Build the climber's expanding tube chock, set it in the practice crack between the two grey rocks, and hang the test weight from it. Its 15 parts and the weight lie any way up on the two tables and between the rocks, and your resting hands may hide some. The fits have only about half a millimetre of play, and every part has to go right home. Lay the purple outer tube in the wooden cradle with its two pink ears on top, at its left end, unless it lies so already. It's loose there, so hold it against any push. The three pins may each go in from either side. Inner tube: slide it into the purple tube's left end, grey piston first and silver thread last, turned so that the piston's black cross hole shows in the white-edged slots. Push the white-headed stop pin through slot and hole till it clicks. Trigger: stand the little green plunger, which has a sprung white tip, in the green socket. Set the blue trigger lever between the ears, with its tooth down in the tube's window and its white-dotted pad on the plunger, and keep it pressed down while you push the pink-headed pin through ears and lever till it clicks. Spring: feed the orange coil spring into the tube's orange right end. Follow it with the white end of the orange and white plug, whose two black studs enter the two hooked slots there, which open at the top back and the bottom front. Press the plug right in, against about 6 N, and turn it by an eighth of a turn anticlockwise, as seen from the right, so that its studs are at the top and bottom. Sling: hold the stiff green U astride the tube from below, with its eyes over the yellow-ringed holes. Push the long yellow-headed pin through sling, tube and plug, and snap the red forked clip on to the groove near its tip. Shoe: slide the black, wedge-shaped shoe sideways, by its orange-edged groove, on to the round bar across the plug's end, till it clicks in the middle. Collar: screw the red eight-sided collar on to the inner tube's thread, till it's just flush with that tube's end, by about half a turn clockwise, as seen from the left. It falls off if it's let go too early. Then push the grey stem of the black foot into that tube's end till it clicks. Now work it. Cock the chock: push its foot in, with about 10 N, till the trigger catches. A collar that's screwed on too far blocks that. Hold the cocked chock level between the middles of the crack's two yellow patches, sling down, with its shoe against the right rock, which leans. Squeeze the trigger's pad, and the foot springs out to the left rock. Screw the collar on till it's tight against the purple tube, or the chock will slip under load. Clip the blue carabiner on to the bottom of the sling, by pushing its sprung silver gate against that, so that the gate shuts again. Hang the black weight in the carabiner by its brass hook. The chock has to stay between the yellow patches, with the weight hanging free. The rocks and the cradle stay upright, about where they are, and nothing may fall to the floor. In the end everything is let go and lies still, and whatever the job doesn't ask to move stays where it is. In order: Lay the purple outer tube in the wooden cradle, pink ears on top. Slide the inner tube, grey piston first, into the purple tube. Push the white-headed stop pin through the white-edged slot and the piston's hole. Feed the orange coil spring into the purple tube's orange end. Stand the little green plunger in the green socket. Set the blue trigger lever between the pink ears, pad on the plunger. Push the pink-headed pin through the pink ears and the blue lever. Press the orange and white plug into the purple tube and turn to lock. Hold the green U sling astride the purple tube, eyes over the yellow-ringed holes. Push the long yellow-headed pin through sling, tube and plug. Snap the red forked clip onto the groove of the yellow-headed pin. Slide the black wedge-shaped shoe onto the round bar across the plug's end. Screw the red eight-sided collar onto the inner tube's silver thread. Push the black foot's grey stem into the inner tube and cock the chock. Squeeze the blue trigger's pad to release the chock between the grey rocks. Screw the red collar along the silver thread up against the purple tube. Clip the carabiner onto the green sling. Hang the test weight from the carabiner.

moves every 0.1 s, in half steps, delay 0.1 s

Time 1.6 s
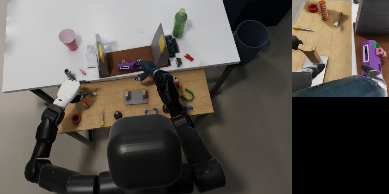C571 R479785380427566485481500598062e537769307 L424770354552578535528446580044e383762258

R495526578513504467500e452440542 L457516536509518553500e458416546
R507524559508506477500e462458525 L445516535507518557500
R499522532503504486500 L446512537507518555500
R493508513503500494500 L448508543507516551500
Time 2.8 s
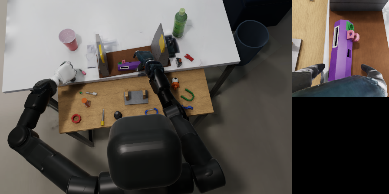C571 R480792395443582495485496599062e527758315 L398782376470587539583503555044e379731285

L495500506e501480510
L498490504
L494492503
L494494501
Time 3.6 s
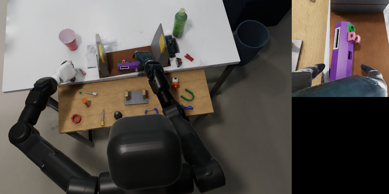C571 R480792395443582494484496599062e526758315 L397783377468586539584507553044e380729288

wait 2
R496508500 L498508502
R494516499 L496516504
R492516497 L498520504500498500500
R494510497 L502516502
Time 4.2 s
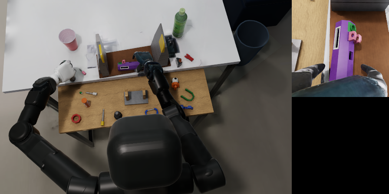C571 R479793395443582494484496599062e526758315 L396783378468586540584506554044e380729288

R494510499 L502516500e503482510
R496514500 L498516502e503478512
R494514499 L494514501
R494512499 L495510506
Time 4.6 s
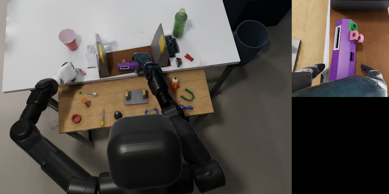C571 R478796395444582494484496599062e525758314 L396787378468586539584507554044e381728290

R496506500 L502508502
L504506500
L504504500
L502504500
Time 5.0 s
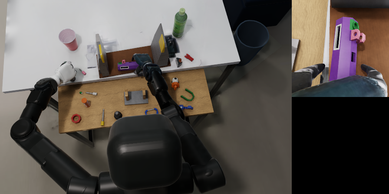C571 R478797394444583494484496599062e525758314 L395788378468586539584506554044e381728290

L504504500
L502504498
L502502498
Le500492502
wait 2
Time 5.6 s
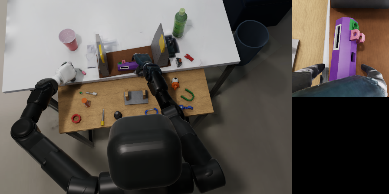C571 R478797395444582494484496599062e525758314 L396789378468586539584507554044e382728291

L502496502
hold
hold
R500500500500500500460 L500500500502500498460
R500500500500500500460 L500500500500500500460
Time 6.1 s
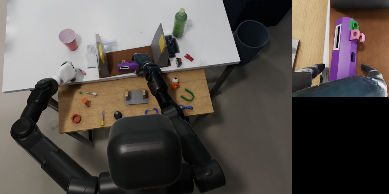C571 R478797395443582494484496599051e525758314 L396788378468586540584506554034e382727291

R500500500500500500464 L500502498500500500479
R500500500500500500465 L500500500500500500479
R500500500500500500465 L500502498500500500479
hold
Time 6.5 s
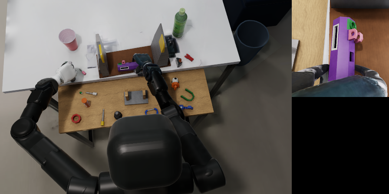C571 R478797395443582494484496599040e525758314 L396788378468586540584506554025e382727291

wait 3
R508478499504500498490 L508478497499498492490
R514456499506502497490 L519456494497496484490
R521440486522502496490 L535448485495494471490
R525438468534502497490 L554448479496492459490e482468482
R525458442538502501490 L563464472492492455490e484478482
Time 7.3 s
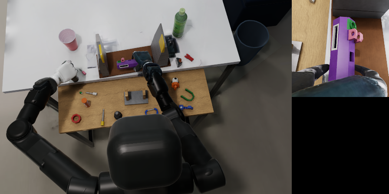C571 R478786393444583503483486598040e527763310 L402781376482592536582494557025e379725288

R527480424538502503490e511590399 L559480467490494457490
R530498414538502503490e511588382 L561488467490492455490
R526508408538502505490 L563496466488490453490
R527520404536502503490 L564502464484490450490e493512485
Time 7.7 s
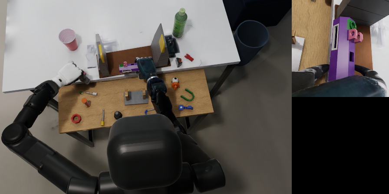C571 R483777381443577528484456589040e530778294 L415776370512595529572472563025e377724285

R529528402534502503490 L566506462484492450490e495514488
R525540402532500503490 L560510461484492454490
R523548404530500503490 L562512461484490450490
R521558426518500502490 L558518463483488448490
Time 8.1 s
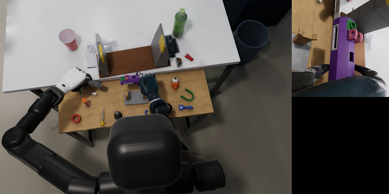C571 R485777364440564548486432572040e535788272 L427776363542588521553457573025e376728281

R517560443508500501490 L556526463481486448490
R513540471 L551534464480484450490
R505522486 L549538464480482450490
R502506496 L549546466482478452490
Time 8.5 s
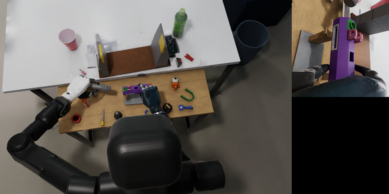C571 R487785356439560552486427567040e539791260 L436780357569570518527452583025e376738277

Re514500505 L549550468482478454490
Re514500505 L543544472485482465490
R504498500 L536534479490486475490
R504496502 L521516488495494488490
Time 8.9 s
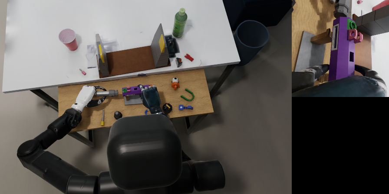C571 R487786355439560552485428567040e540791260 L443789352583552522502458591025e380750273

L510502497
L502494502
L502494502
L502494502
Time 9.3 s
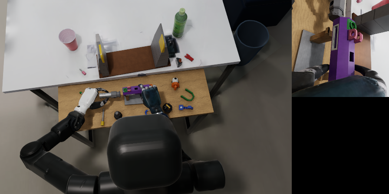C571 R487785355440560552485427567040e540791260 L445790351584549523499459591025e381752272

L502496502
hold
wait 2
R498506502499502506490 L504498502
R498510504501506510490 L506496505
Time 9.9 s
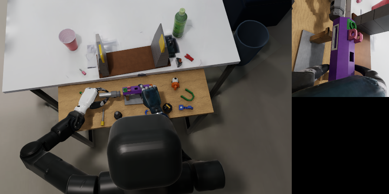C571 R487785355439559553486427567040e540791260 L445790351584549523499459591025e381752272

R498518502501504506490 L507492507
R496522498 L507488509
R500522498 L507490509502502498490
R502518498 L507492507
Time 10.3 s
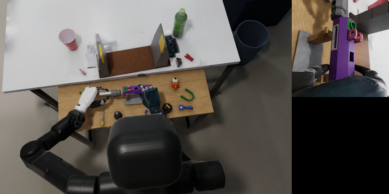C571 R487787356438556555490425565040e540791260 L446788353584549524499458591025e381752272

R502516498 L508496505
R502516498 L504498502
R502512498
R502508498
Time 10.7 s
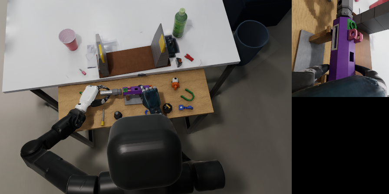C571 R487789356438556555490425566040e540791259 L447787353585548524499457590025e382752273

R502506500
R502506500
R502504498
hold
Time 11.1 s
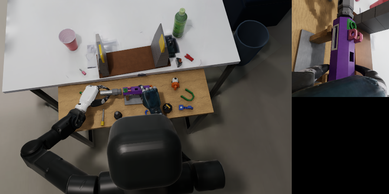C571 R487789356438556555490425566040e540791259 L447787354585548524499458591025e382752273

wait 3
R500502502 L502504498
R500504504 L502506496
R500504504 L504506496500498500490
R500506504 L505508494
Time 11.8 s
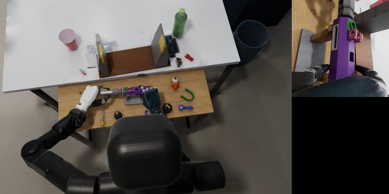C571 R487790356438556555490425566040e540791259 L447787354584548524499458591025e382752273

R500504504 L505504494
R500504504 L505502494
R500504504
R500504502 L502500496
hold
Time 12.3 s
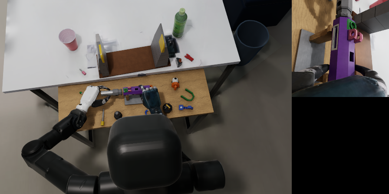C571 R487790356438556555490425565040e540791259 L448788353584548524498458591025e382753273

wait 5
L502500504
L505498511504498502490
L507500507502500502490
L512500501
L510502501
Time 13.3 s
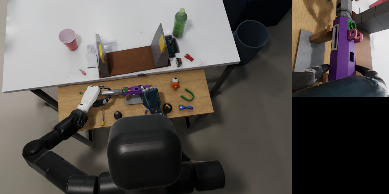C571 R487790356438556555490425565040e540791259 L449788354584548525498457590025e383754274

L512500501
L512500501
L512500501
L512500501
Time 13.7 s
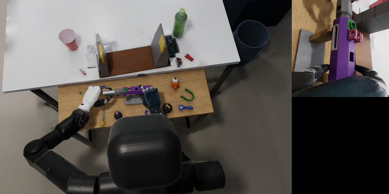C571 R487790356438556555490425565040e540791259 L450788354584548525498457590025e383754274

L518500502
L516500499
L512500499
L508502499
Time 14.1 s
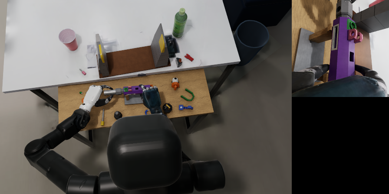C571 R488790357438556555491425565040e540791260 L452788354584548526497456590025e384755275

L504500500
hold
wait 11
L514500501
L528500503
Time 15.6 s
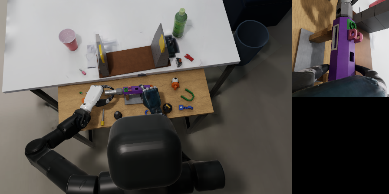C571 R488790357438556555491425565040e540791259 L452788354584548525498457590025e384755275

L536500503
L532500503
L526500502
L514500499
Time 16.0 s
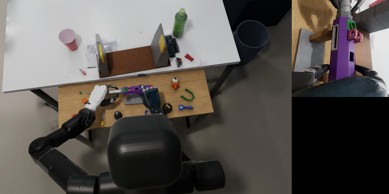C571 R488790357438556555491425565040e540791259 L459788355584548525498457590025e387757277

L512500499
L512500501
L516500501
L516500501
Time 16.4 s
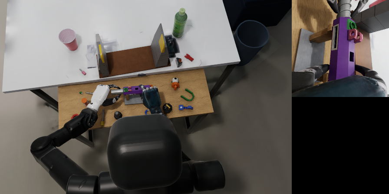C571 R488790357438556555491425565040e540791259 L461788355584548525498457590025e388758278

L516500501
L510500501
L504500500
hold
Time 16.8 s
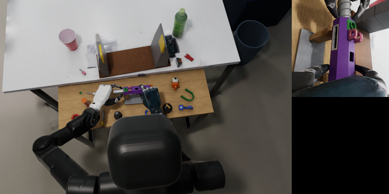C571 R488790357438556555491425565040e540791259 L463788355584548525498457590025e390759279

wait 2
L500500500500500500518
L500500500500500500518
L500500500500500500511
hold
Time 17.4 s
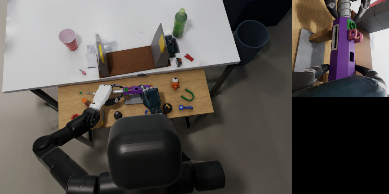C571 R488790357438556555491425565040e540791259 L464788355584548525498457590032e390758279

hold
hold
hold
hold
L500498502
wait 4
L482480496500500502500
L465458493499502506500
L447442485498506520500
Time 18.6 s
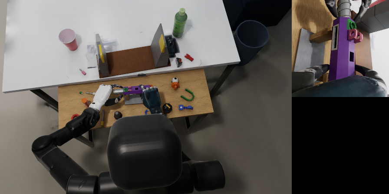C571 R488790357438556555491425565040e540791259 L463786354584549523500457590032e388756279

L440434480499510532500
L440440478500512542500
L440450478500510548500
L439462482501506552500
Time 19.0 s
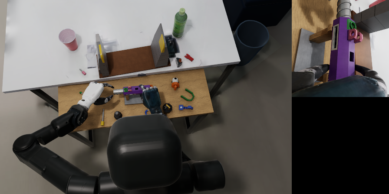C571 R488790357438556555491425565040e540791259 L452776350571568517515462591032e378740277

L439468488503504553500
L440476495503500553500e483460488
L442480503505498551500e492512477
L445486511508492545500
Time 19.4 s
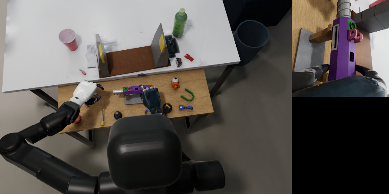C571 R488790357438556555491425565040e540791259 L440771348539590516531470590032e373728276

L444498515506488545500
L451502526508488543500
L456498540512488543500
L462504547514486543500e529534533
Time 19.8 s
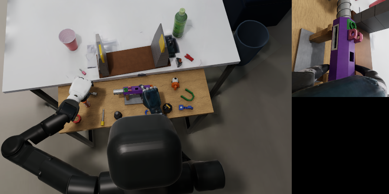C571 R488790357438556555491425565040e540791259 L428771352505597524534476591032e374733276

L467508553514484541500e535540539
L479524550511484539500
L481530551510482541500
L492542545506482543500
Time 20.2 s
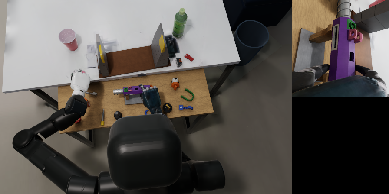C571 R488790357438556555491425565040e540791259 L420772363471590533530476592032e381740284

L496552540502482542500e572570543
L508568523494484542500e580582531
L514588503485480537500
L519596486477484534500
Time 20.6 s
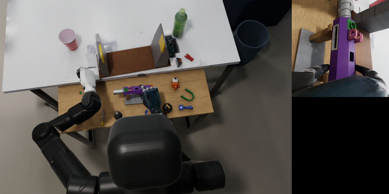C571 R488790357438556555491425565040e540791259 L418779370443576531525480595032e392749291

L524592478475488532500e601618475
L527602464474488524500e600612461
L532616453470488515500
L527594464477494510500
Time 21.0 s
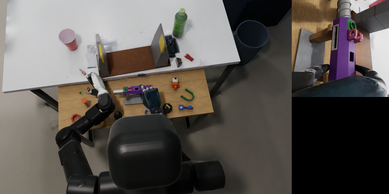C571 R488790357438556555491425565040e540791259 L423798366423562512517502599032e411768290

L516568477488496505500
L505534490494500503500e528526480
L502514496e518520484
L503510494
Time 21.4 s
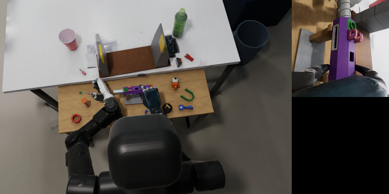C571 R488790357438556555491425565040e540791259 L425808363419559506515510598033e418774287

L500506496
L498504498
L500504498
hold
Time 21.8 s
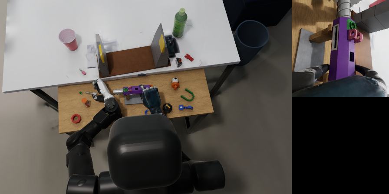C571 R488790357438556555491425565040e540791259 L425809362420559505515511598033e419775286

hold
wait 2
L498508500500498500493
L500516500500500500493
L500520498
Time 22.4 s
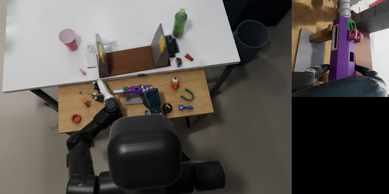C571 R488790357438556555491425565040e540791259 L425810363420559505515511598032e420775286

L500512496e522520480
L500510498e526524478
L505522492
L503522494
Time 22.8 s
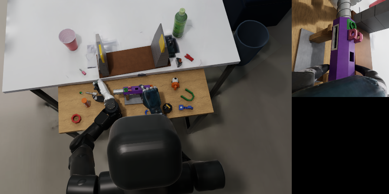C571 R488790357438556555491425565040e540791259 L425812363419559506515511598032e423778283

L500516496
L500508498e515510489
Le513510491
L502506496
